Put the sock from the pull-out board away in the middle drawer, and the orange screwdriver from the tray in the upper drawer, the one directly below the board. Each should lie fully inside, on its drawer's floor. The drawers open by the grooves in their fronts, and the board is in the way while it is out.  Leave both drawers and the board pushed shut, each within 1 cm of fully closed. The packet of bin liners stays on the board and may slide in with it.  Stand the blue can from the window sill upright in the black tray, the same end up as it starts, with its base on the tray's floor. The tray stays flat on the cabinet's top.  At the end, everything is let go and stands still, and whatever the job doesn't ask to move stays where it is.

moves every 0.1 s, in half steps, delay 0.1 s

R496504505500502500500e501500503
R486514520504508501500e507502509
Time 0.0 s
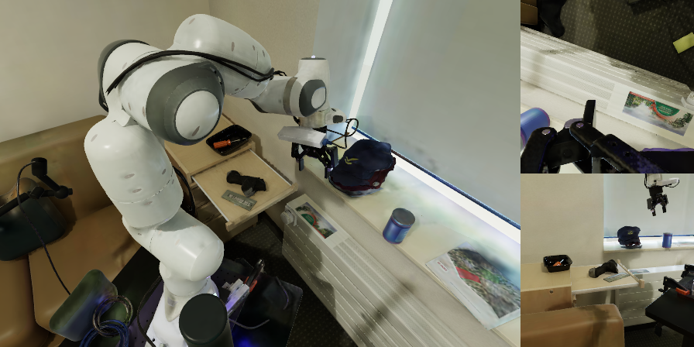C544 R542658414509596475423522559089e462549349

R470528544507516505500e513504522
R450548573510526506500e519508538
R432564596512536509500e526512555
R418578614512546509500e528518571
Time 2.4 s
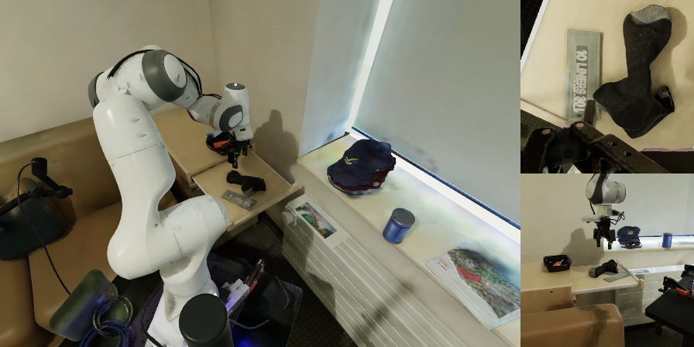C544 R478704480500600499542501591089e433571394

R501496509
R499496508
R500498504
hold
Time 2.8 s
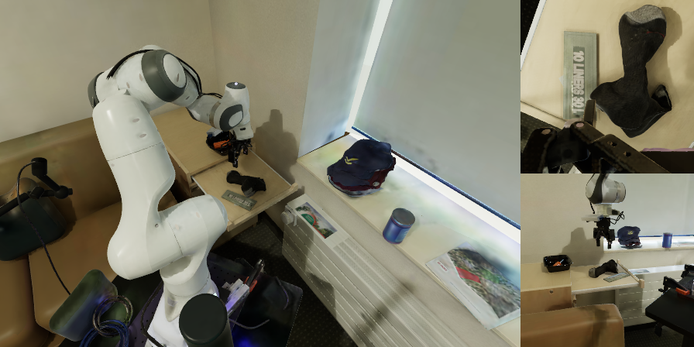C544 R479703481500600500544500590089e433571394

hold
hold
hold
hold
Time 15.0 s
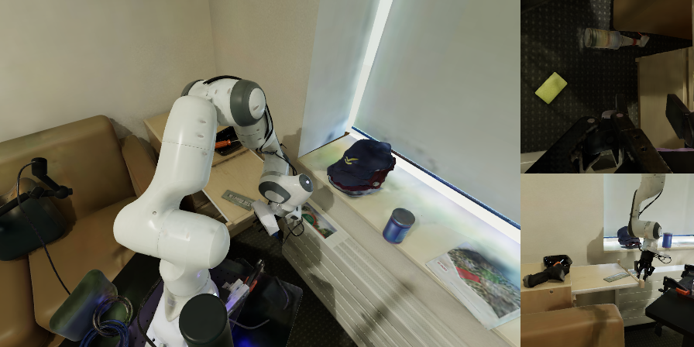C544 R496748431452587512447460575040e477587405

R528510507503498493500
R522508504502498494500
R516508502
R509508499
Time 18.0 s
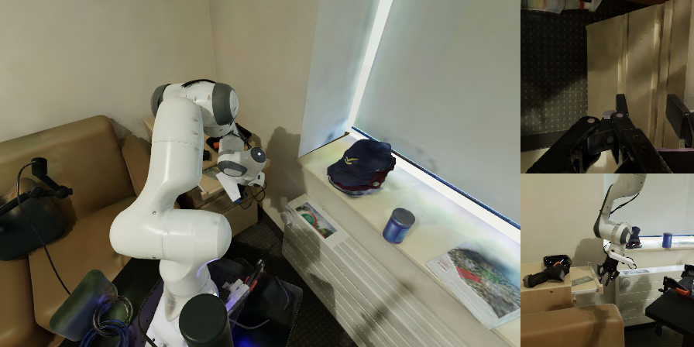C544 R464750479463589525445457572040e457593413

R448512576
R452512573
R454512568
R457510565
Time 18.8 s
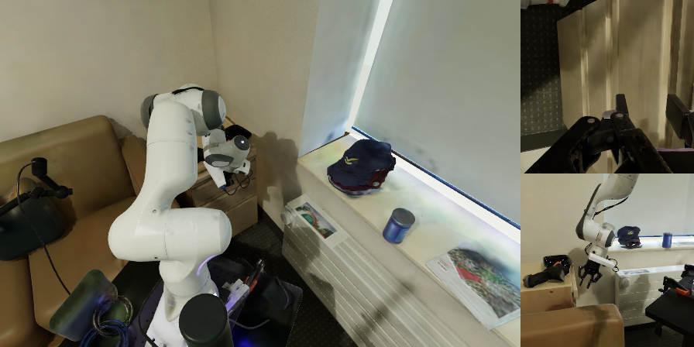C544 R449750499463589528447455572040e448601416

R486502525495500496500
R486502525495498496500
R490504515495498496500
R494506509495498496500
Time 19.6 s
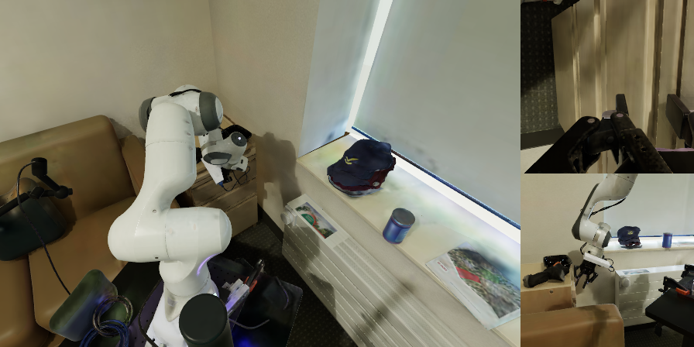C544 R447749503464589528447456572040e447603417

R495504502
R493502502
R493502502
R493500502
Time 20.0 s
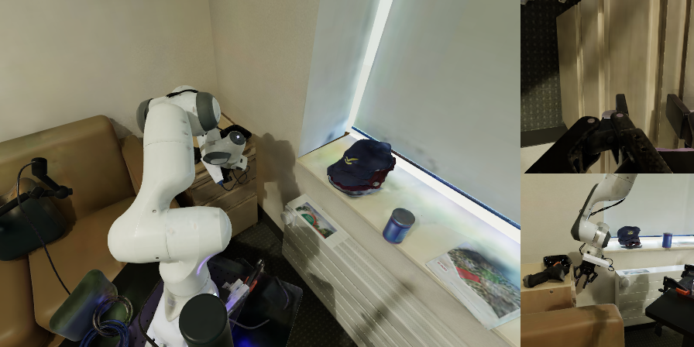C544 R447750503466590526446459573040e445603417

R492498503
R494498504
R494498504
R494498504
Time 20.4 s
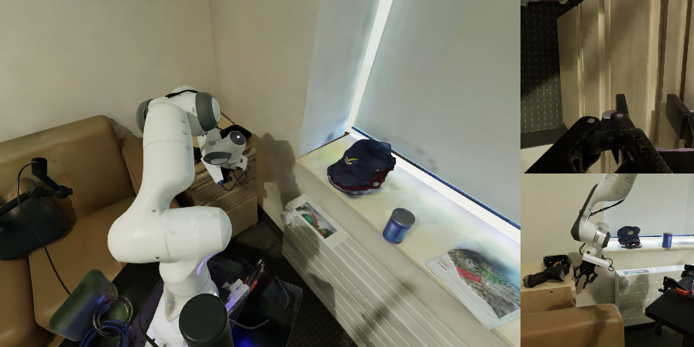C544 R447750503466590526446459573040e445604417

R500510496505502504500
R508524486510502506500
R518558471520504510500
R533586455529504514500
R534622453537508515500
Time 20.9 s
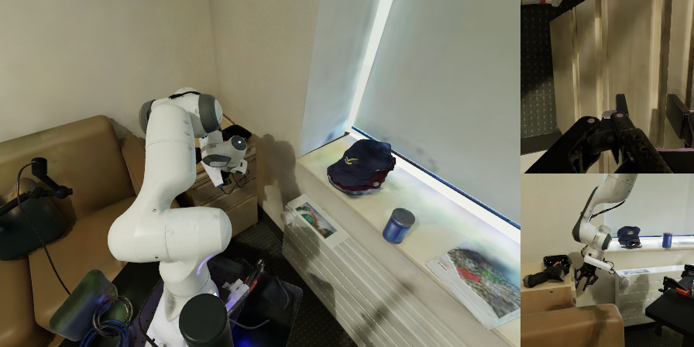C544 R445754502461587530448453571040e448606418

R532646457544510515500
R515660467545510516500
R501668477545510516500
R496660483542508512500
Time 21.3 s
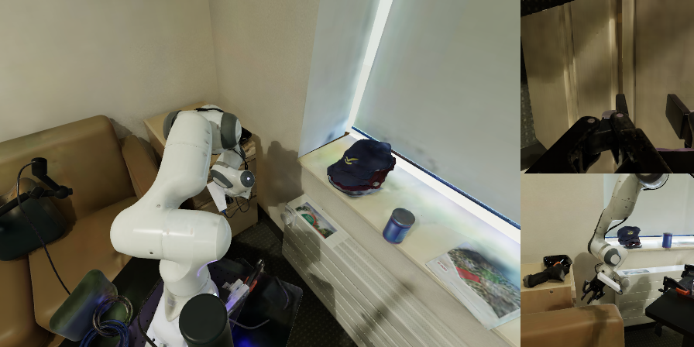C544 R446773496453574549458433561040e459621420

R493650486539508511500
R491616501530508505500
R490584515521508502500
R490550531512508496500
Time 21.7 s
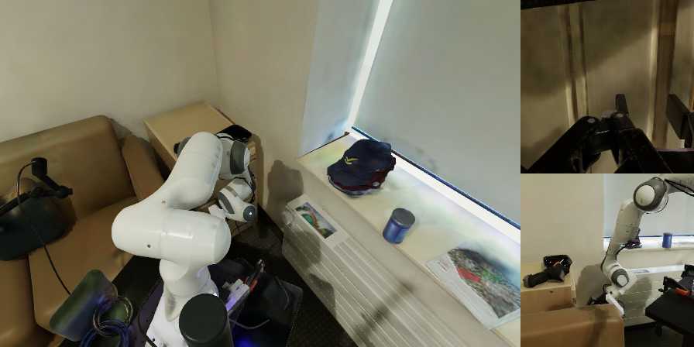C544 R443793493448559562466419548040e464642419

R491526539507506494500
R500512528503506493500
R506512511499506491500
R513516494495506491500
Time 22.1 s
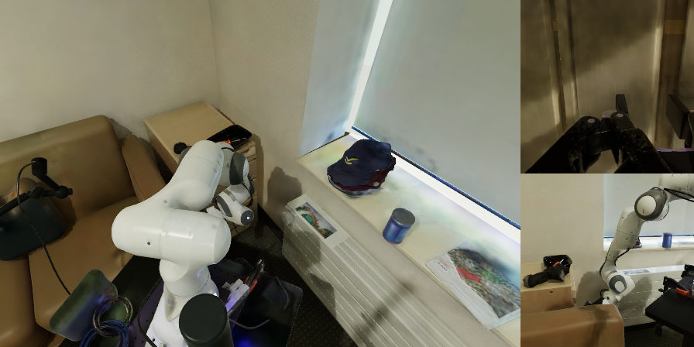C544 R439795500447554566468416543040e463650418

R517520485493506491500
R517520483493506491500
R516520481493506491500
R512514485494504493500
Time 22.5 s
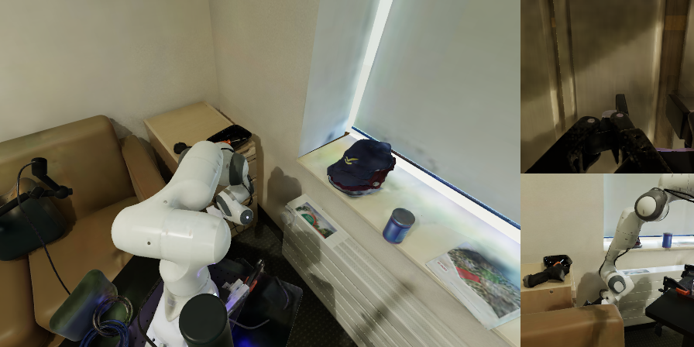C544 R440796500449555566468416544040e462651418

R506508490498502495500
R503502493
R501498496
R500498496
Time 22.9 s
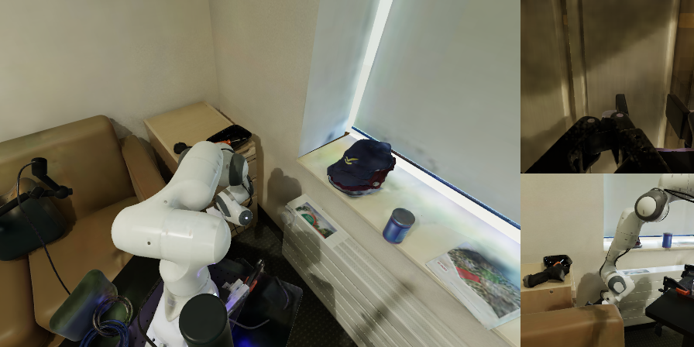C544 R441798499451557566466418546040e462651417

R500496496
R499496497
R501496498
R500494500
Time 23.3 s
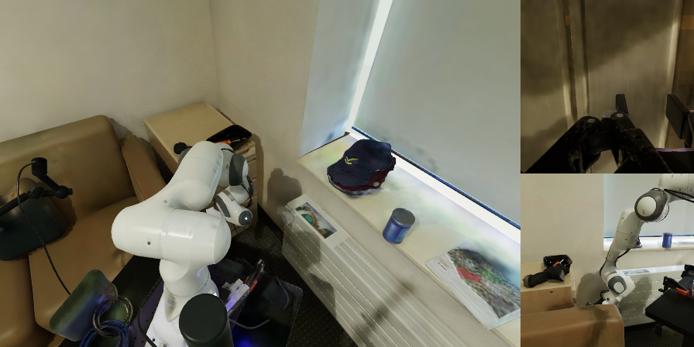C544 R441798498451557566466418546040e462651418

R502494501
R502494501
R502494501
R502494501
R494498510
R486502520
R482508525
R478512528
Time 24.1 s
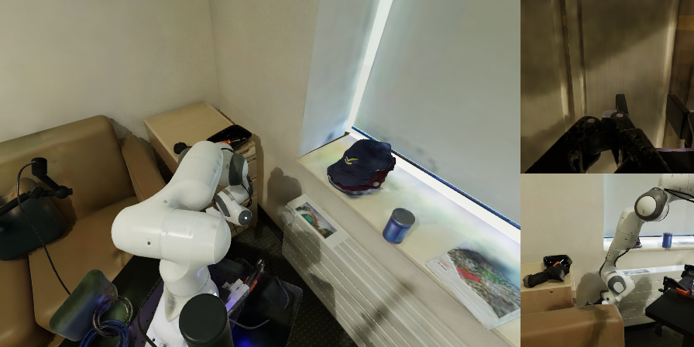C544 R440797499451557566466418546040e462651418

R482520523
R486526520
R490528513
R493526512
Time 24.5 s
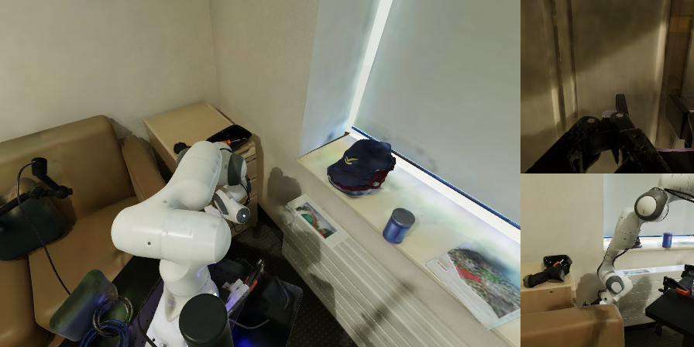C544 R438797501451557566465418545040e461652418

R493522512
R493520512
R494520510
R494516510
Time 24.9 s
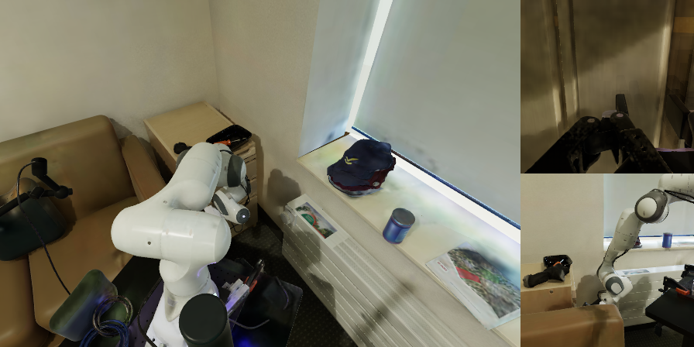C544 R438798501451557566466418546040e460653417

R498512510
R505504510
R507500509
R507498505
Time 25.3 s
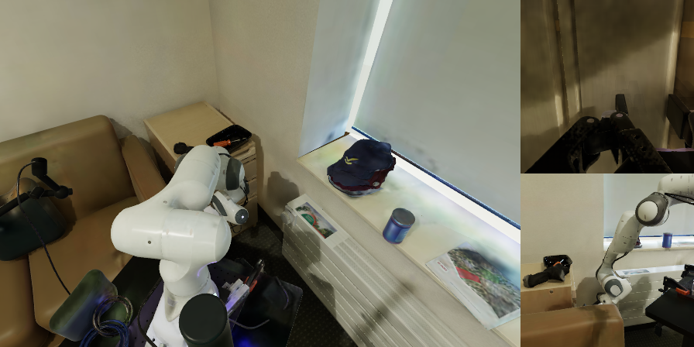C544 R437800503451557566467418546041e459656416

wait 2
R500498496
R500498496
R500498496
R500498496
R500498496
R500498496
R500498496
R500498496
R499506497
R500516500
R505522493
R509530488
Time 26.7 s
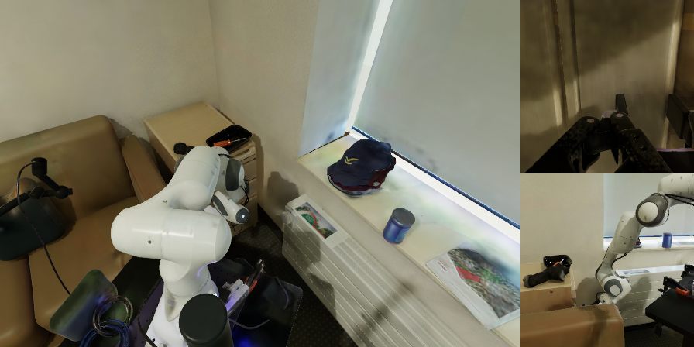C544 R438800503451557566466418546041e459656416

R517534479
R523538468
R533538455
R542538441
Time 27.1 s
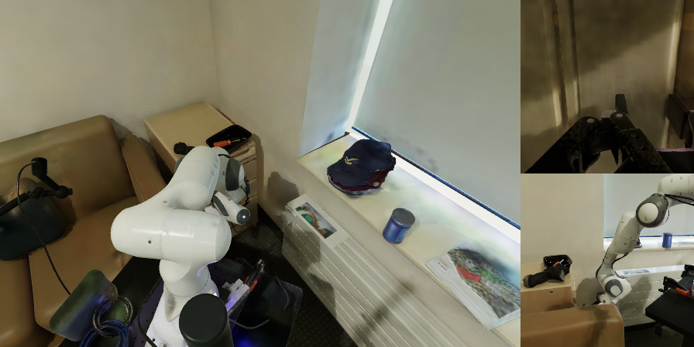C544 R438800503450556566467417545041e459656416

R555536425
R568536411495502496500
R578536395494502493500
R586536386494502493500
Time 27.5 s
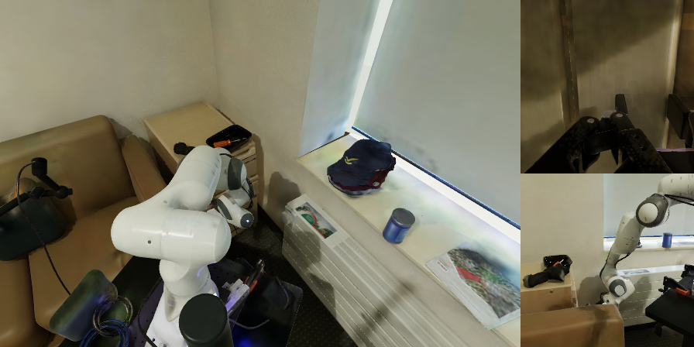C544 R441800499449554567468416543041e462655416

R591536379492502493500
R592536377492502493500
R592536377493502491500
R591536379493504491500
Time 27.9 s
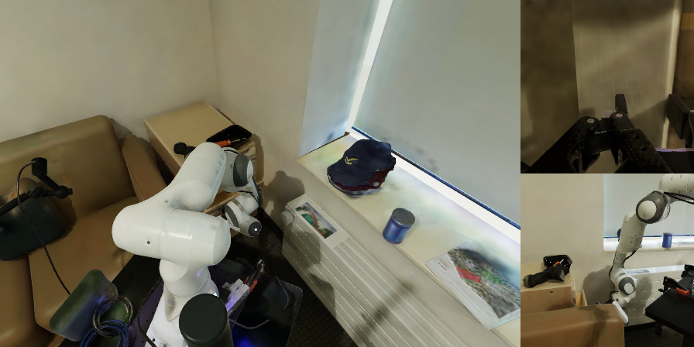C544 R449800488448553567469415543041e467652417

R588536380493504491500
R587536382493504491500
R585536383493502491500
R584536385493502491500
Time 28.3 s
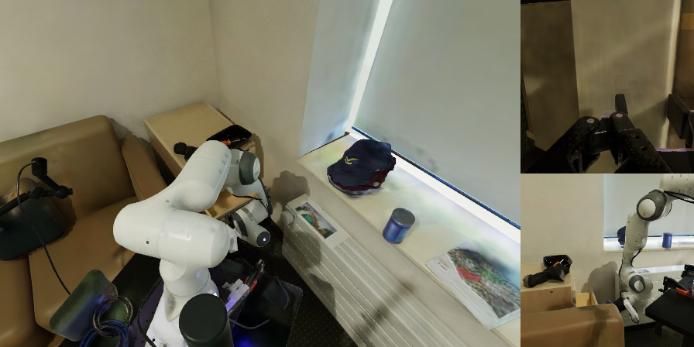C544 R460800474448553567469415544041e473649416

R583536389493502491500
R580536390495502490500
R571530401495502490500
R564524414495502490500
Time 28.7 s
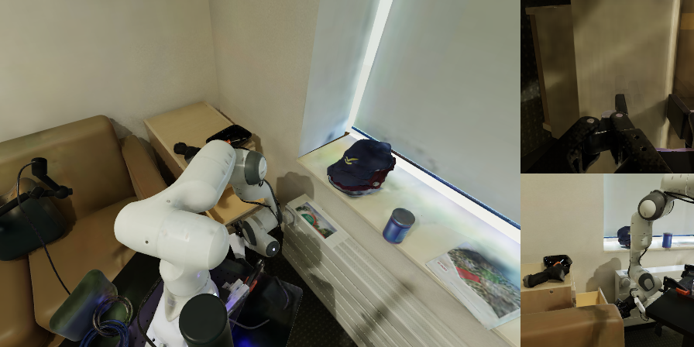C544 R469800462448554566469416544041e478647415

R552514428495502491500
R542504441497502492500
R534494451497502492500
R530484458500502494500
